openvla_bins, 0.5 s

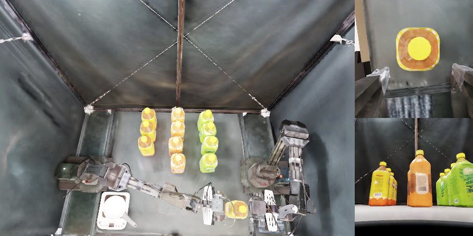R 331 407 923, -48 35 81, 11 -89 45, 68. L 214 396 924, 86 29 42, 9 -90 43, 69. Camera 1251, 2 -43 -90

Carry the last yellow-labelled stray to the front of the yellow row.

144 135 136 133 110 143 255 141 133 134 128 128 128 255
